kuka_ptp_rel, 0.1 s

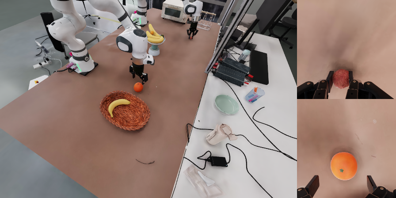R joints 1 13 0 -132 -1 144 -75, 524 -522 102, 0 0 -100, 98 -22 0, 89. L joints 0 41 -3 -101 -22 148 -101, 688 490 20, 12 -22 -97, 87 49 0, 32. Camera 837 -1081 768, -21 54 -81, 90 44 6

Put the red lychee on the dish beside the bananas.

L: PTP_REL {A1 -0.03, A2 -2.38, A3 0.41, A4 -0.71, A5 0.32, A6 -1.75, A7 -0.36}
L: GRIP(32.0)
